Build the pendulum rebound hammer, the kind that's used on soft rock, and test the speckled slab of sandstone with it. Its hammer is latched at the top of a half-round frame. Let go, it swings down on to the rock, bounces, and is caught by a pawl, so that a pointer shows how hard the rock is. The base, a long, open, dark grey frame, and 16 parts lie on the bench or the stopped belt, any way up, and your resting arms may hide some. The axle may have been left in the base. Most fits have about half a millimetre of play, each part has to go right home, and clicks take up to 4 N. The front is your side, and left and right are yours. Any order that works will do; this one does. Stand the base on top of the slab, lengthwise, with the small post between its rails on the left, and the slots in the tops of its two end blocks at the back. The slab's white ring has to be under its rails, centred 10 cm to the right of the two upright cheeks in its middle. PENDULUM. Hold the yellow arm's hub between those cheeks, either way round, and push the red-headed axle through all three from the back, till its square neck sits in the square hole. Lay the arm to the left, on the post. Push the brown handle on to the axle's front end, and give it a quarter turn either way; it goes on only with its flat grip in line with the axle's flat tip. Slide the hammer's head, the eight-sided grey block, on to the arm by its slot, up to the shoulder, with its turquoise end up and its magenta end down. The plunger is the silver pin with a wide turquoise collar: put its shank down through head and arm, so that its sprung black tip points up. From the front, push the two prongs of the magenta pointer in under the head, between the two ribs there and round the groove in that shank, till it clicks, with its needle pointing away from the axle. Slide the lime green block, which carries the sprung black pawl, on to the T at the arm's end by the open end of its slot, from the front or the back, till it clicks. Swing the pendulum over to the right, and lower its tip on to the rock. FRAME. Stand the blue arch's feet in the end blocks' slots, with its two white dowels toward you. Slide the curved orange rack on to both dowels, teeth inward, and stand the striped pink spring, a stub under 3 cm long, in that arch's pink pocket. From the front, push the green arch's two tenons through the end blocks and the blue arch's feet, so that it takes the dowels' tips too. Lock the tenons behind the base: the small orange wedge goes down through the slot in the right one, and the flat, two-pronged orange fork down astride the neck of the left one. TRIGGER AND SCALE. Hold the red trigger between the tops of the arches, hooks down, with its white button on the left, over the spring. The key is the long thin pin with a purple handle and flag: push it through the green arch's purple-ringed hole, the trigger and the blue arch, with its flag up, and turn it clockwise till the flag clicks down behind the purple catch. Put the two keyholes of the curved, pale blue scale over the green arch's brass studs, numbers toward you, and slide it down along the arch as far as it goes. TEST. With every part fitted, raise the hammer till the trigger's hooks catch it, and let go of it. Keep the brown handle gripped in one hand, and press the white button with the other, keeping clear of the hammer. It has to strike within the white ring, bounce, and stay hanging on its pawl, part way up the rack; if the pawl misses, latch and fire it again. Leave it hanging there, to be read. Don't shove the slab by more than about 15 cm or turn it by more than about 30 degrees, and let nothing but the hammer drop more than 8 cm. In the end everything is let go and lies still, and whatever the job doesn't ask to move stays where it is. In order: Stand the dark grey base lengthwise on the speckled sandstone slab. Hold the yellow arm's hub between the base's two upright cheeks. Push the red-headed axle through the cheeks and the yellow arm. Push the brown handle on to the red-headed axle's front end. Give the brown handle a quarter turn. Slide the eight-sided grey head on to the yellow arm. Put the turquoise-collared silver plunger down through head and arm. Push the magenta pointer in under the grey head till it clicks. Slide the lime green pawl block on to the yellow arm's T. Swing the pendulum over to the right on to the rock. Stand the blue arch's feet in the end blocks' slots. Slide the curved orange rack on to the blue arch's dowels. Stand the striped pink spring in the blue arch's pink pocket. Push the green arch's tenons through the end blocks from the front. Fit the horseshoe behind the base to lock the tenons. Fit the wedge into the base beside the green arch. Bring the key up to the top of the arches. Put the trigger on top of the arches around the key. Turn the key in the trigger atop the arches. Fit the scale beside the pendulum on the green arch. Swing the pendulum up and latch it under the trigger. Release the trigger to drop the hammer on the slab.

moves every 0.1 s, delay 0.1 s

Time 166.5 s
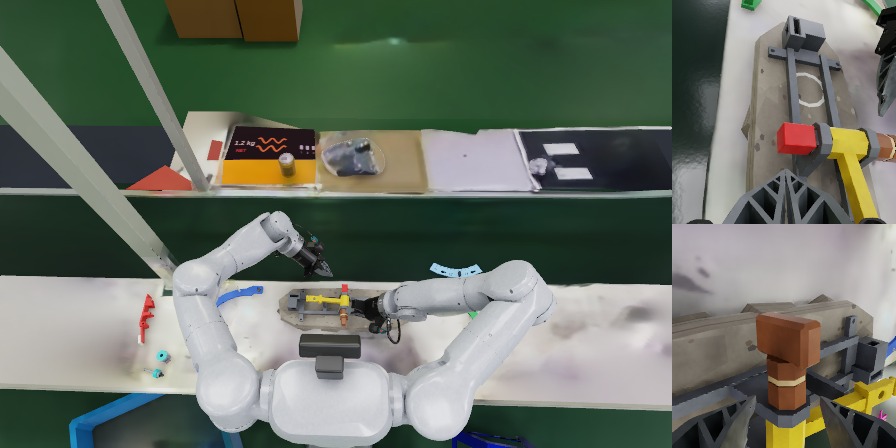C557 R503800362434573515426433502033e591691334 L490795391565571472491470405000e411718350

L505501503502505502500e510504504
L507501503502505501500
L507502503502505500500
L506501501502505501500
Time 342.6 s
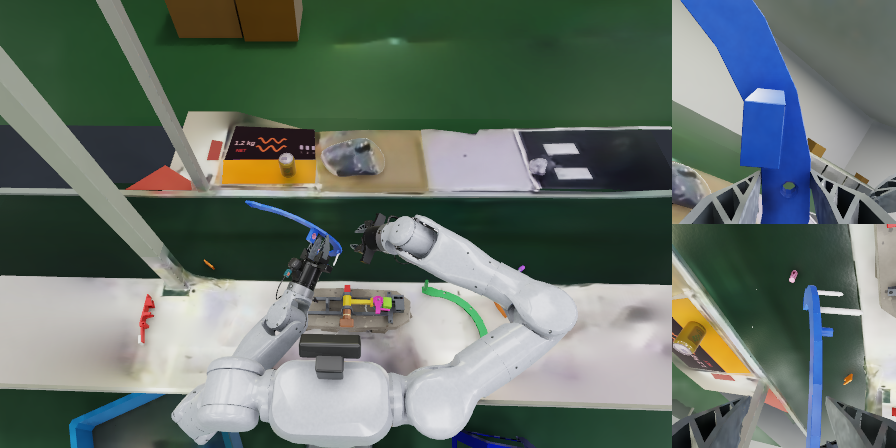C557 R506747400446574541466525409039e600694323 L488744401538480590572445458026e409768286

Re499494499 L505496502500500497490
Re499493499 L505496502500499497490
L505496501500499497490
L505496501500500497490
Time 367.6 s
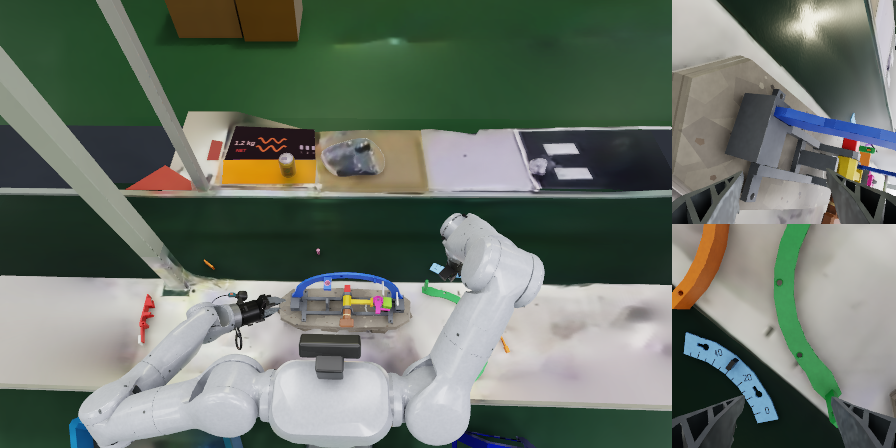C557 R588779384516599500421513440045e570659331 L451800369574554539547416526045e376727281

R511506499501504501500
R512506500500504501500
R514506500500504501500
R514507500501505501500
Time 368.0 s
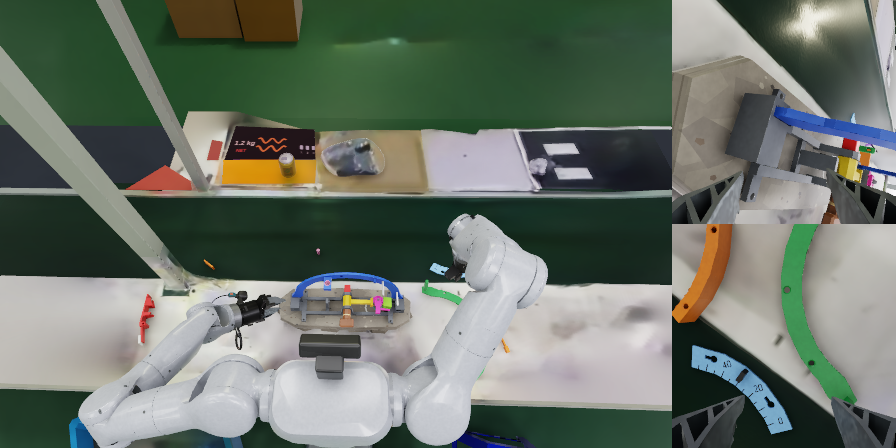C557 R593781385515599500418513445045e572661332 L451800369574554539547416526045e376727281

R514507500501505501500
R514507500501505501500
R514507500501505501500
R511506499500504501500
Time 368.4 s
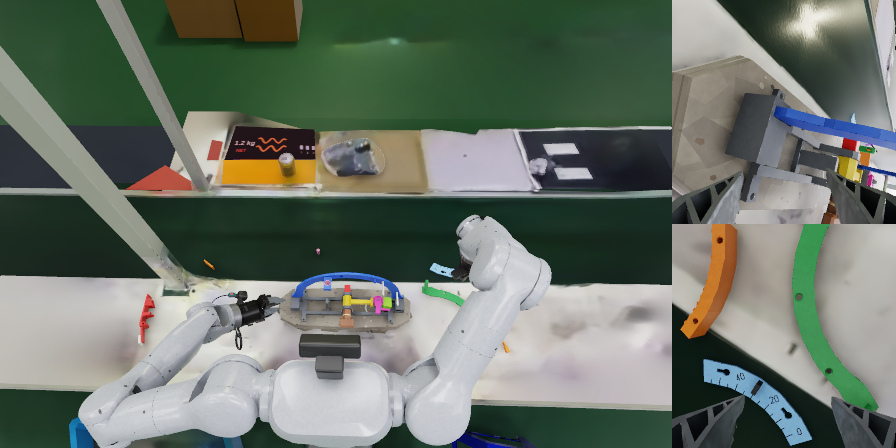C557 R599783385515599501414513451045e575663332 L451800369574554539547416526045e376727281

R511506500500504501500
R512506500501504501500
R513507499501505501500
R513507499500505501500
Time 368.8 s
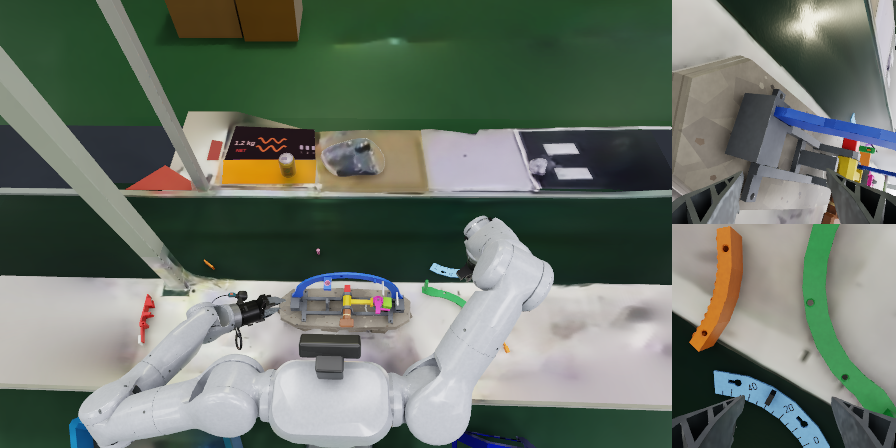C557 R603785385514599501411513456045e577666333 L451800369574554539547416526045e376727281

R514507500500505501500
R514508500500505501500
R514508499501505501500
R511506498500504501500
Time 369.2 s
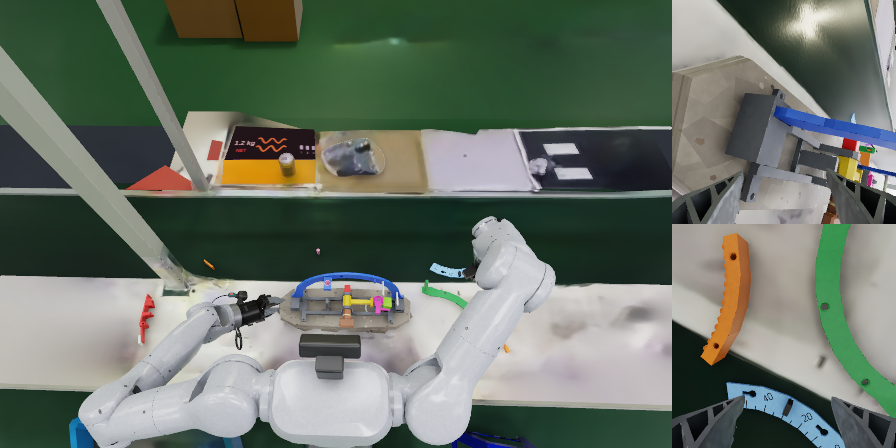C557 R608788386513599501409512461045e579669333 L451800369574554539547416526045e376727281

R511507499500504501500
R511509500501504501500
R512511499501505501500
R512511499500505501500
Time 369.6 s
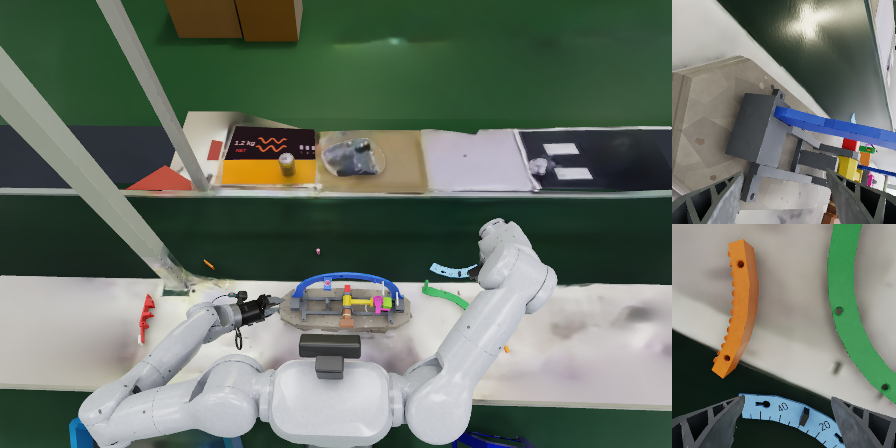C557 R613790386512599501406512467045e582673334 L451800369574554539547416526045e376727281

R511511500500505501500
R510511500501505501500
R511511499501505501500
R509508499500504501500
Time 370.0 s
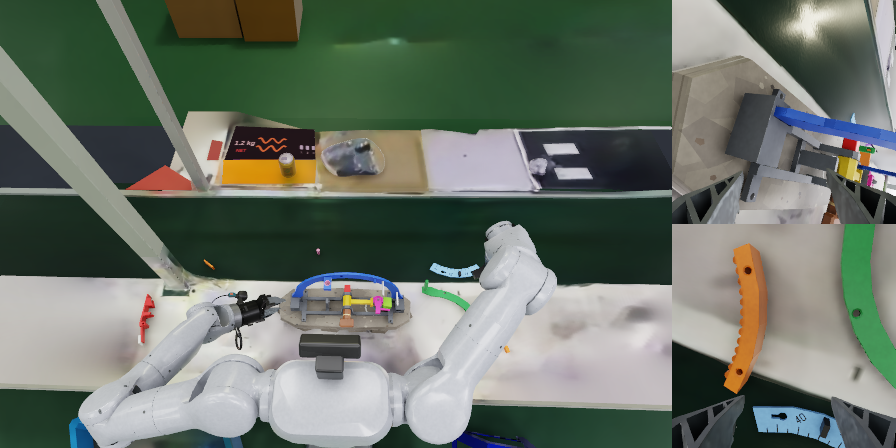C557 R618794386512599501404512473045e584677335 L451800369574554539547416526045e376727281

R508509500500504501500
R508510501500504501500
R510512499500505501500
R510512499501505501500
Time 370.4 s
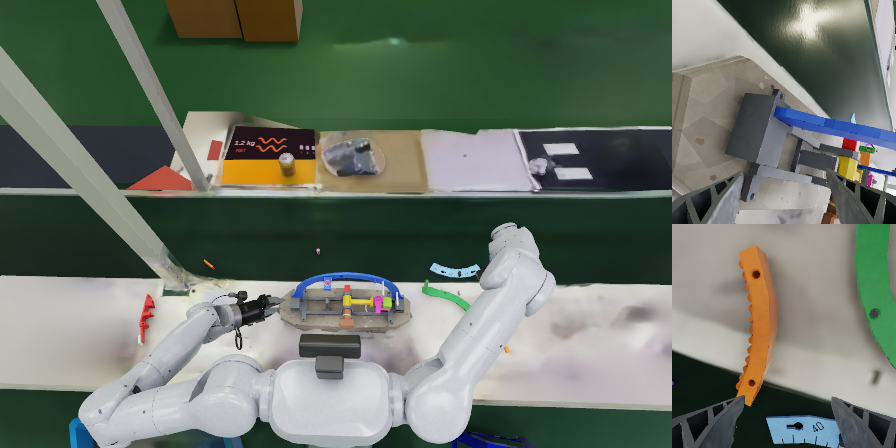C557 R622797387511599501403511479045e585681336 L451800369574554539547416526045e376727281

R509511499501504501500
R508510499500504501500
R506509500500503501500
R506508500500503501500
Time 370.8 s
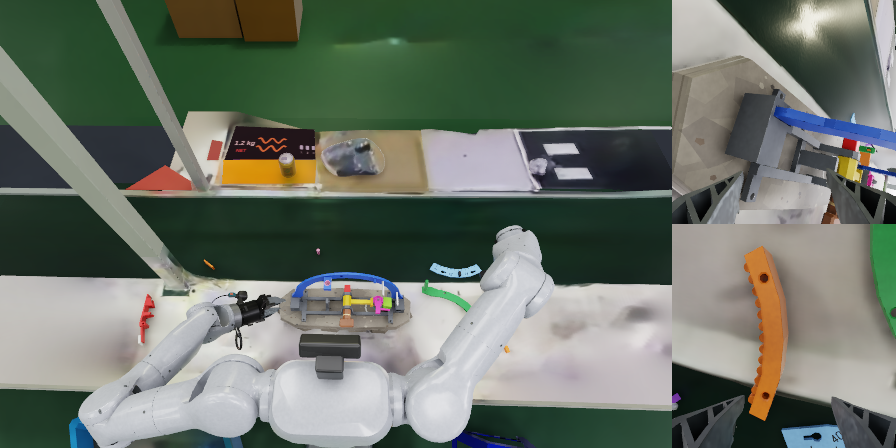C557 R625801387510599501402510484045e587685336 L451800369574554539547416526045e376727281

R505507499500503501500
R504506499
R502506499500502501500
R502506500
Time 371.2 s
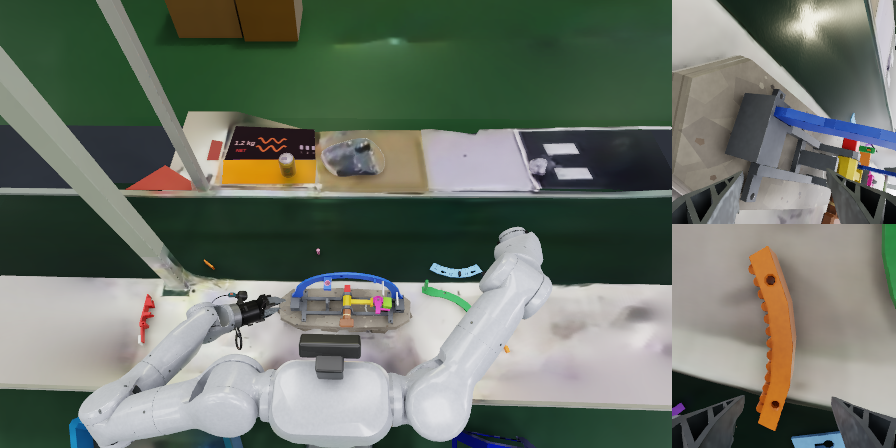C557 R627803387510600500401510486045e587688337 L451800369574554539547416526045e376727281

R502507499501502500500
R502506499
R500506499
R501506500500501501500
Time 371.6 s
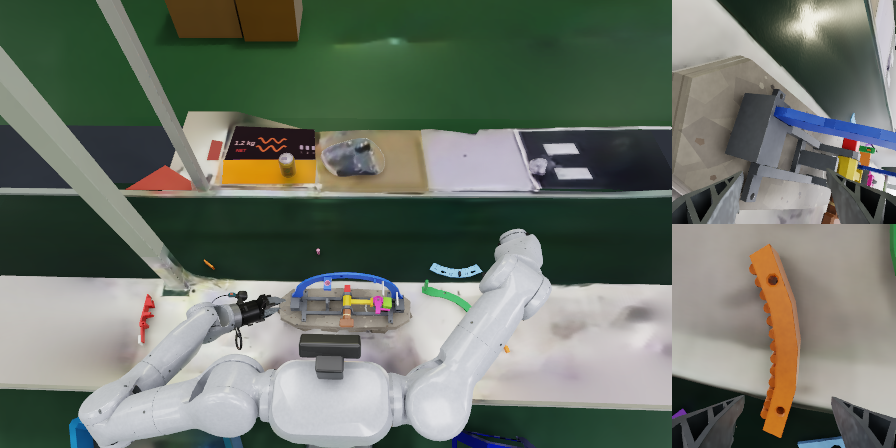C557 R628805387510599501401510488045e588690337 L451800369574554539547416526045e376727281

R501506500
R501506499500502501500
R501506499
R502505499
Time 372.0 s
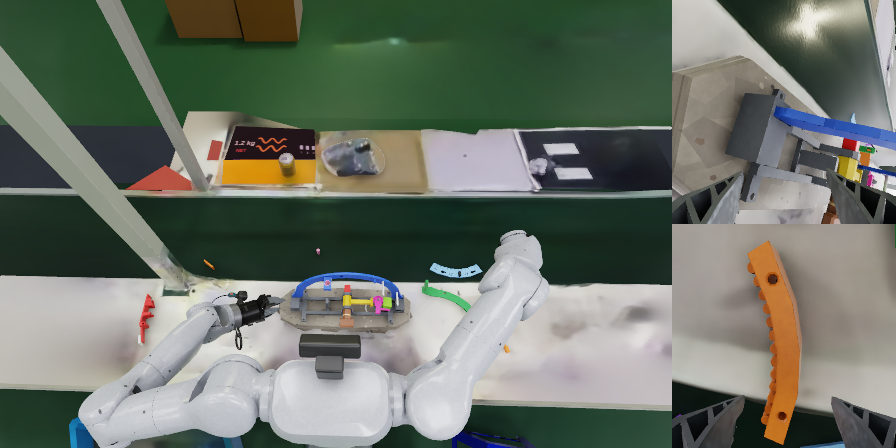C557 R629807387510600501401510490045e588693338 L451800369574554539547416526045e376727281

R502505499500502501500
R501505500
R501505500
R500504499
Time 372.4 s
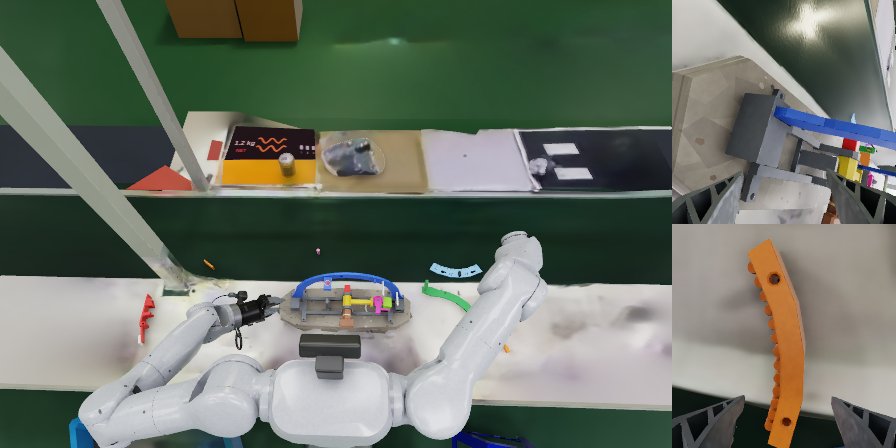C557 R629809387509600501401509491045e588694338 L451800369574554539547416526045e376727281

R500502499
hold
hold
R500506500500501500494
R500511501500501500494
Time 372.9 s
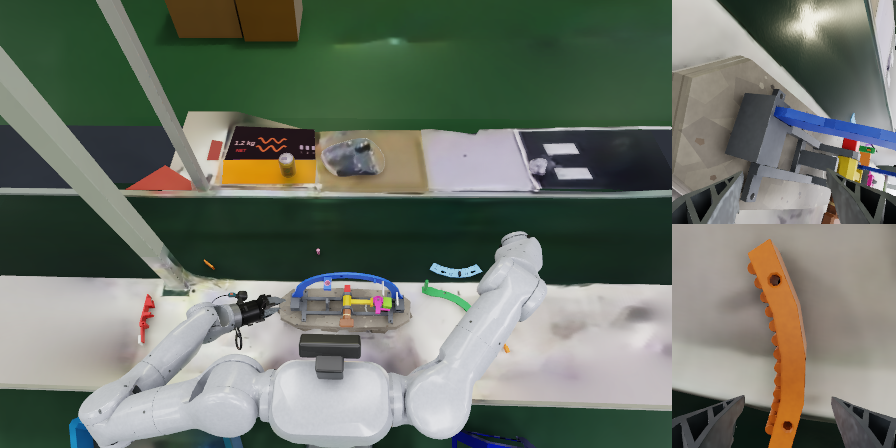C557 R630810387509600501401509492044e588696338 L451800369574554539547416526045e376727281

R500511500
R500510500
R499510501
R499510501
